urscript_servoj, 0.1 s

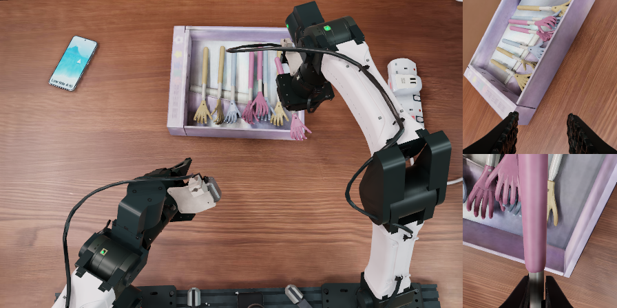R joints 18 121 109 -76 -8 5, 393 -101 119, -2 15 -99, 21 -97 -15, 8. L joints -31 45 22 -11 0 47, 246 110 148, 73 -42 -55, -69 -40 -61, 33. Camera 40 30 906, 30 0 -95, -2 -100 -1
servoj([0.3137, 2.1205, 1.9065, -1.3240, -0.1481, 0.0946]) # right
rq_move(231) # right
servoj([-0.5384, 0.7775, 0.3856, -0.1935, -0.0034, 0.8268]) # left
rq_move(160) # left

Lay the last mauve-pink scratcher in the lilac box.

servoj([0.2969, 2.3469, 2.2402, -1.3239, -0.0275, 0.4029]) # right
rq_move(255) # right
servoj([-0.1153, 0.7484, 0.3770, -0.2863, 0.4145, 0.6075]) # left
rq_move(159) # left
